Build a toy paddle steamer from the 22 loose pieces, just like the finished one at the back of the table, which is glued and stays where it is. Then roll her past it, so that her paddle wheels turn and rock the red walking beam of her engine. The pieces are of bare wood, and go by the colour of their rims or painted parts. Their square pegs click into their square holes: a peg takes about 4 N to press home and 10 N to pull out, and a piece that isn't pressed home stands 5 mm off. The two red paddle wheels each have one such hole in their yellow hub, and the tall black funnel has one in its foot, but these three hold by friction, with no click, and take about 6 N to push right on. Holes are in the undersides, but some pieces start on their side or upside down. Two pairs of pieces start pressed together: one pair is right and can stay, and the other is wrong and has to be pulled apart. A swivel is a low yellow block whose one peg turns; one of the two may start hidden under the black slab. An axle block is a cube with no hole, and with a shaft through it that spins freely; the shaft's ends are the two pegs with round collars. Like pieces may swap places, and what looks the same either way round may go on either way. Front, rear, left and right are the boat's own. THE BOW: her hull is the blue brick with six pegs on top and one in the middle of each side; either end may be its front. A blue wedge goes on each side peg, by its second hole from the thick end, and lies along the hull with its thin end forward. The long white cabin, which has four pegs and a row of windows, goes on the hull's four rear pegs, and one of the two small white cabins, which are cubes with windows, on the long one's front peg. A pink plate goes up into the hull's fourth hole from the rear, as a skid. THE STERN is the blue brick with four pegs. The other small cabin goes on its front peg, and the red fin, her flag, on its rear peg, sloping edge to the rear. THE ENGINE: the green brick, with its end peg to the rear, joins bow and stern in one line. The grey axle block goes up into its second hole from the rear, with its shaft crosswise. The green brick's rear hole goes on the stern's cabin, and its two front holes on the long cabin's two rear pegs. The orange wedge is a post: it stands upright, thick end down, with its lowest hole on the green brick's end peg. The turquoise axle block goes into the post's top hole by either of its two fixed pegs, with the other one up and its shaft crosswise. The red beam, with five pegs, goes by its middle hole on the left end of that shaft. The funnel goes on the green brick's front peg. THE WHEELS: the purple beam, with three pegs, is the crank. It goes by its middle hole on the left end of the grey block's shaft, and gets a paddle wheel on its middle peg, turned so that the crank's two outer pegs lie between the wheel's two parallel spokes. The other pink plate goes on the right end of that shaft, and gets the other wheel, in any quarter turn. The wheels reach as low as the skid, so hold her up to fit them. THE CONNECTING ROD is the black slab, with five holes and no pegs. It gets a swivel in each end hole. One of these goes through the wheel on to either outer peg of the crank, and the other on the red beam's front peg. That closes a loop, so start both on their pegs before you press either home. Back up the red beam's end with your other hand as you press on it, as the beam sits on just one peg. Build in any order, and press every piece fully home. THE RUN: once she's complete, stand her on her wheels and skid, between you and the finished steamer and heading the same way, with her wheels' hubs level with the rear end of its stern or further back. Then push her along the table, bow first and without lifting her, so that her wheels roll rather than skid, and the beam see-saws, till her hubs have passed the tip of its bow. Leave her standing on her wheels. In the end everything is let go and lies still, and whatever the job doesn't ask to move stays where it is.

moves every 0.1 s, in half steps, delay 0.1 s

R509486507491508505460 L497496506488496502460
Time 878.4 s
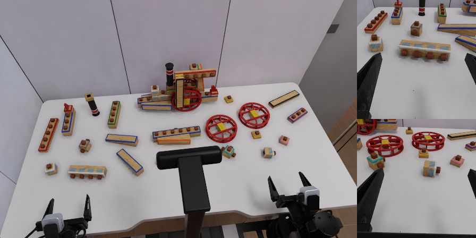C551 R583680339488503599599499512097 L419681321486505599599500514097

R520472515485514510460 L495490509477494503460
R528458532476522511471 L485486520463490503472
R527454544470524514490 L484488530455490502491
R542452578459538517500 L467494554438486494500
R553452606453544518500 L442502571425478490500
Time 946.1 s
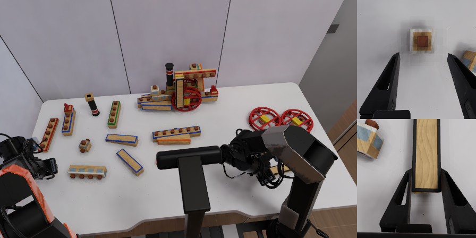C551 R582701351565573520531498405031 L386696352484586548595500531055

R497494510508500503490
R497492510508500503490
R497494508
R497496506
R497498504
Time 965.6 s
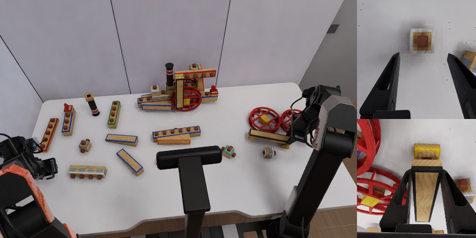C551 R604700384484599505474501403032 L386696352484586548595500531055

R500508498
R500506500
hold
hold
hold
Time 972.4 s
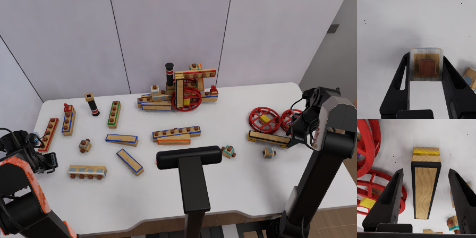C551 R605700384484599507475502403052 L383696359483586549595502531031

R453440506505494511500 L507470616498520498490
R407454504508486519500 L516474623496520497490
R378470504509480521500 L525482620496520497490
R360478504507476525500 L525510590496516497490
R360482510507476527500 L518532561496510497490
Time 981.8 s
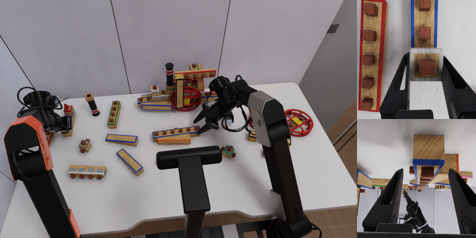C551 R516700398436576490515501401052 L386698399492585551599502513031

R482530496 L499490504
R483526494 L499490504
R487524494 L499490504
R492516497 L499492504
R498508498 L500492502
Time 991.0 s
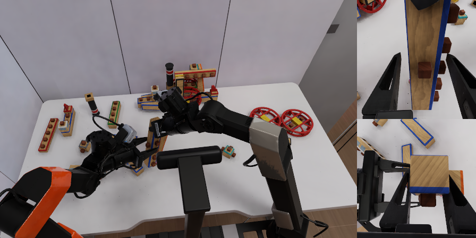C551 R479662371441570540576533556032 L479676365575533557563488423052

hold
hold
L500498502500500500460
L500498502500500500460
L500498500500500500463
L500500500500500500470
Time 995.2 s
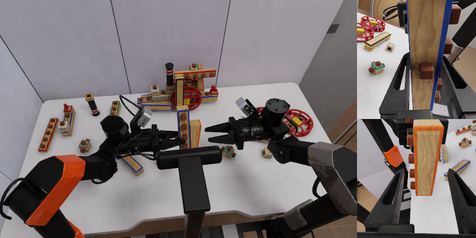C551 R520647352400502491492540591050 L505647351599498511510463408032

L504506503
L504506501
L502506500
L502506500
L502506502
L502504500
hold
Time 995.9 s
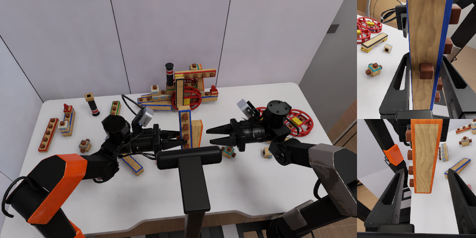C551 R521647352400503491492540591050 L506647351599497510508462408032

hold
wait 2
R486500500
R474502501
R470500498500500500500
R472502500
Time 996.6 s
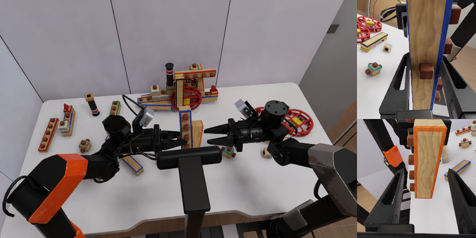C551 R518647351400503491493539592050 L506647351600498510508462408032

R470502498
R466502498
R468502498
R472504498
R484504500
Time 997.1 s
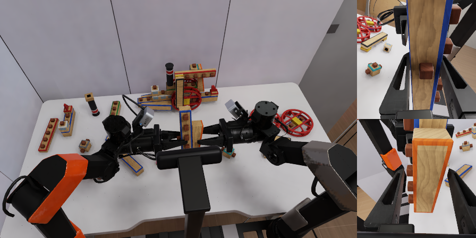C551 R511646351400503492493538592050 L506647351600498510508462408032

R492504501
R496502501
hold
hold
hold
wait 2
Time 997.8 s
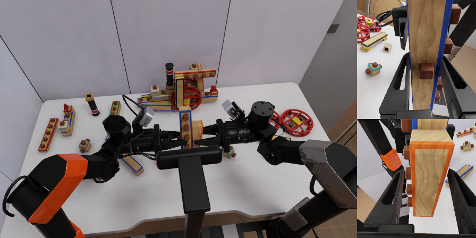C551 R510647351400503491493539592050 L506647351600498510508462408032

hold
R500500500500502500460
R500500500500502500460
R500500498500500500465
R500500498500500500470
R500500500500500500470
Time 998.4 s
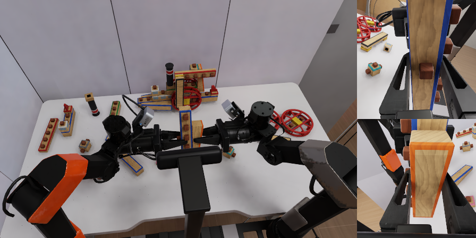C551 R510647351400503492493539592032 L506647351599498510508462408032

R500500500500500500470
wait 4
R504500499 L498502502
R507500495502498500490 L496504503
R508500499 L493502505500498500490
R510500503 L491502505
R511500506 L487500508
R513500508502504500490 L484500512500494500490
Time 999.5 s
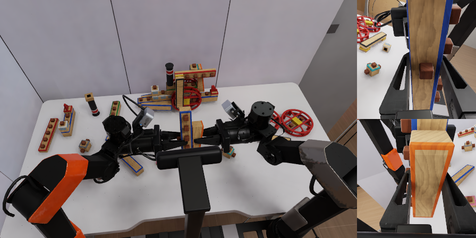C551 R510647351401502490492539592032 L506647350600497509507462408032

R513500508 L484500512
R513500508 L482498512
R509498505 L487496508
R504498501 L496500503
hold
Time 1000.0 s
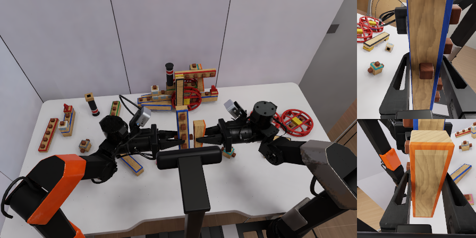C551 R511647352400503492494539592032 L504647351599497511509462408032

hold
hold
R510500497 L492500497500502500490
R519500494500498500490 L485500490
R521500497 L481500493
R516500500 L482498496
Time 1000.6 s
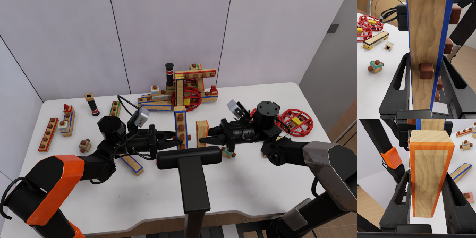C551 R514647351400502491493538592032 L502648351599498510509462408032

R508500501 L490498499
L496498499
hold
hold
R526502505496502497490
R549504510494506497490
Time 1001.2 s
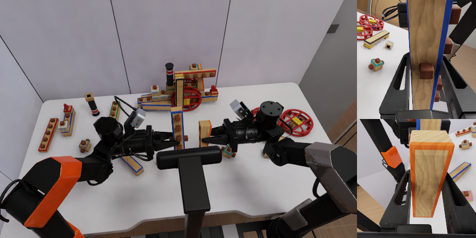C551 R516647351400503491493538592032 L501648351599498510509462408032

R538518531479526487490
R519534543463540475490
R517554537456544464490
R523562527457546460490
R536578519458544452490
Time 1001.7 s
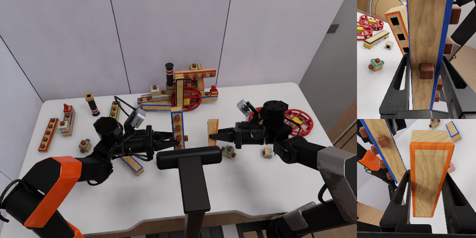C551 R524658360405525517529560575032 L501648351599498510509462408032

R547584514461540446490
R560590516463536441490
R570590519466532437490
R581594525462526433490
R587594528461522430490
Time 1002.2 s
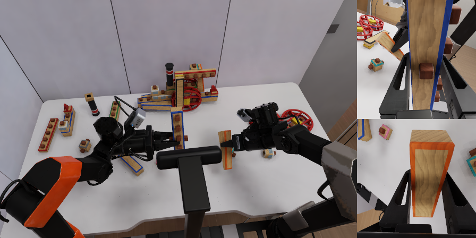C551 R540680365440574530579548538032 L501648351599498510509462408032

R592586522459518430490
R595580512454512432490
R582568507459508444490
R568562503466504455490
R538560499479500475490
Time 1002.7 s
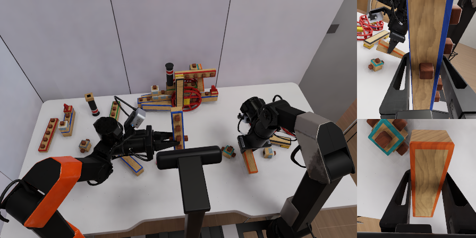C551 R563697368493600507598506518032 L501648351599498510509462408032

R512558500489500491490
R503538496494500497490
R500516498
R500504502
hold
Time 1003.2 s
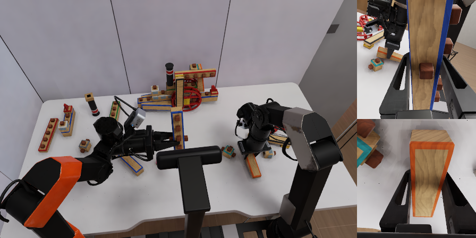C551 R566705367501600499598500518032 L501648351599498510509462408032

hold
R500510502
R500518502
R500514498
R500506498
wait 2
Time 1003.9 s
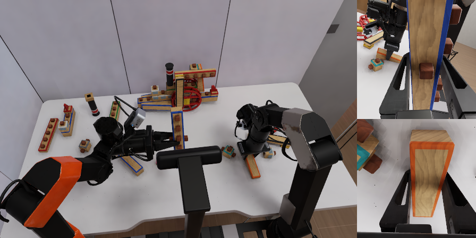C551 R566707368500600500598500518032 L501648351599498510509462408032

R500502500500500500521
R500502500500500500521
R500502498500500500517
hold
hold
hold
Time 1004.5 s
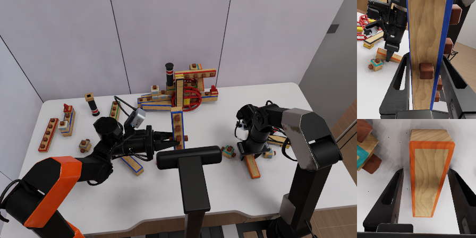C551 R566708367500600500598500518051 L501648351599498510509462408032

hold
R500468502 L472496496
R497438506 L446492495
R466428514513490510500 L437448488
R435432516520480517500 L440408478
R393448516527466526500 L448384463508498497490
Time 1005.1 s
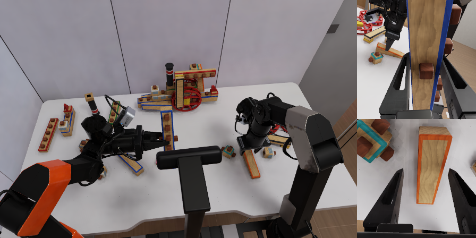C551 R562699369498600502598502522051 L492644349600499509508459409032

R366460525534458531500 L456390454510498497490
R353478531534454531500 L469424460506498499490
R352490537530456530500 L478448469
R352498537528458530500 L490476483
R352508533525460527500 L497490494
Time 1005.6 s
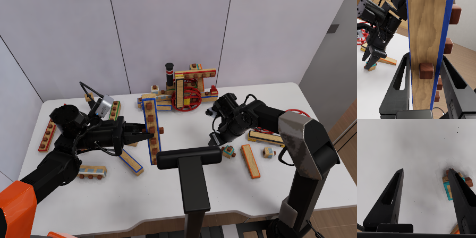C551 R529691376467592523581515557051 L484626342599498510509461408032

R350508525525460525500
R348508521527460526500
R345512512527458528500
R348514508525458527500
R349526513525460527500 L500502502
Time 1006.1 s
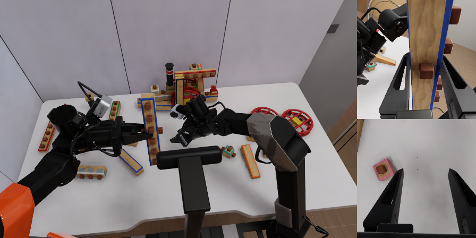C551 R492689381436572527551513585051 L484625341599498510509462408032

R350536521525462527500
R368554521521466523500
R383564519520470519500
R415564515511482508500
R438558510502492500500
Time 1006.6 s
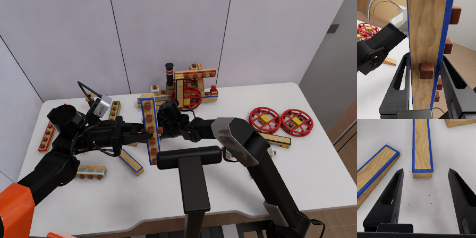C551 R460694385416550518522501598051 L484625341599498510509462408032

R469540504
R488520500
R498506500
hold
hold
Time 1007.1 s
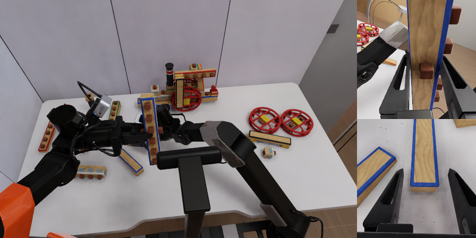C551 R454701386416551516520501598051 L484625341599498510509462408032

hold
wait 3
R488506500
R475514503
R471516502
R476528501
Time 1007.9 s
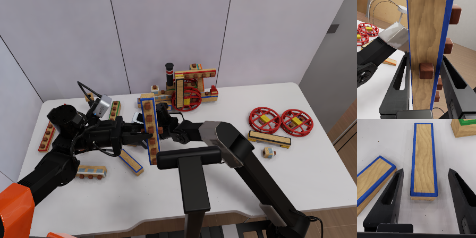C551 R451699386415549516519500598051 L484625341599498510509462408032

R477528503
R475524505
R475524503
R477524503
R488520500
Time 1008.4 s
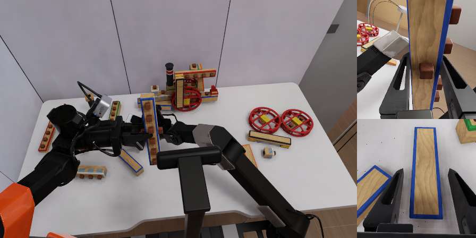C551 R446703387415550516519500598051 L484625341599498510509462408032

R496514501
R500508500
hold
hold
hold
R500506500
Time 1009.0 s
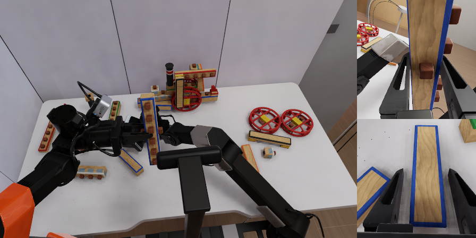C551 R445705387415550516519501598051 L484625341599498510509462408032

R500512500
R500510500
R502508498
hold
hold
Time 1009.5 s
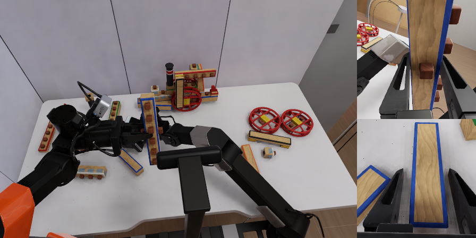C551 R445706387415551516519501598051 L484625341599498510509462408032

hold
hold
R500500500500502498460
R500500500500500498460
R498500500500500500463
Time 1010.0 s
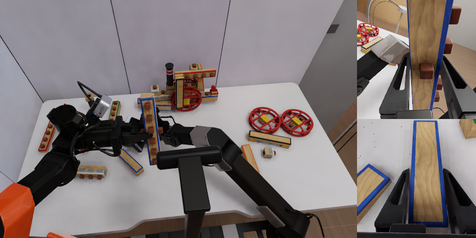C551 R445707388416551517520501598035 L484625341599498510509462408032

R498498500500500500470
R500500500500500500470
R498498500500500500470
R498476500502498502490
R498454500
R498450500
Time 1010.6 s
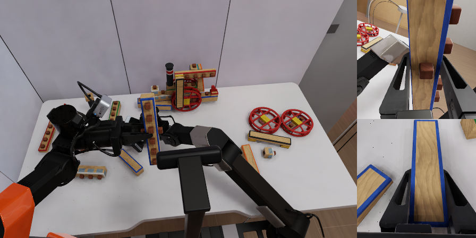C551 R445706387416552516519501598032 L484625341599498510509462408032

R498448502
R498464500
R500484500
R500496500
hold
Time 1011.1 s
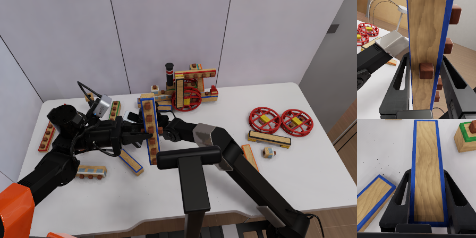C551 R445699387415551516519501598032 L484625341599498510509462408032

hold
R518488484484504498490
R538480471464510495490
R567458450446518493490
R587440439435524491490
R600432442431528491490
R603434455431532491490
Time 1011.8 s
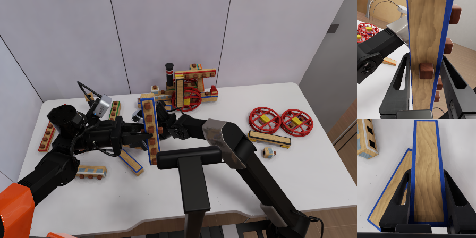C551 R457696376421561502534541585032 L484625341599498510509462408032

R601444467429534489490
R597454470429534489490
R592458476429536487490 L502502502
R590460475429538487490 L505504505502498500490
R583458479429538487490 L525514527505484507490
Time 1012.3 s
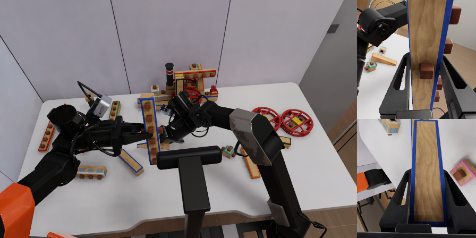C551 R480685367426565482560575528032 L484625342599498511509463408032

R581458480431538485490 L540522548509472511490
R576464490431538485490 L559552558512464528490
R571468495429538485490 L570578566519456543490
R565482513430538483490 L569614545521462557490
R559490526432538483490 L561638526524470566490
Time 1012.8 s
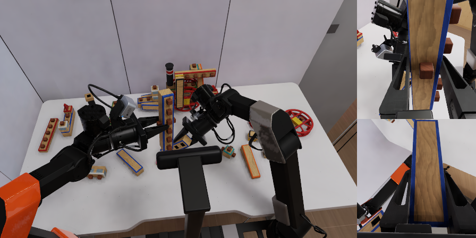C551 R499677363426559466568561458032 L493637357587516546548485414032

R543492528441534486490 L542638503520480563490
R531496522449528489490 L530628490517486559490
R508490501472514494490 L518590486514492544490
R491488489492504499490 L514558486512496532490
R489490489 L507526491506498515490
